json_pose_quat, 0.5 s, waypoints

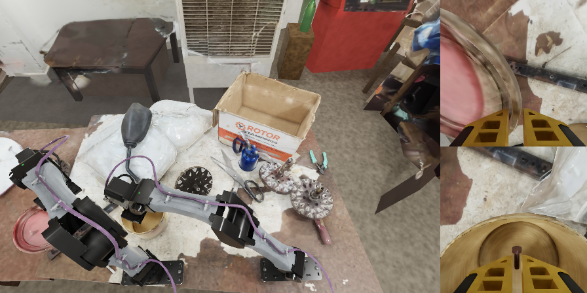R 188 301 102, 14 40 -91, 94 -34 -1, 3. L 176 501 176, -12 27 -96, 81 -52 -25, 8. Camera -83 20 899, 56 -2 -83, -2 -100 1
{"right": {"position": [0.188, 0.301, 0.102], "rotation": [0.128, -0.799, -0.561, -0.176], "gripper": 0.003}, "left": {"position": [0.176, 0.501, 0.176], "rotation": [0.149, -0.873, -0.464, -0.010], "gripper": 0.008}}

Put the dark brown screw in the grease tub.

{"right": {"position": [0.189, 0.296, 0.057], "rotation": [0.103, -0.805, -0.566, -0.145], "gripper": 0.000}, "left": {"gripper": 0.000}}
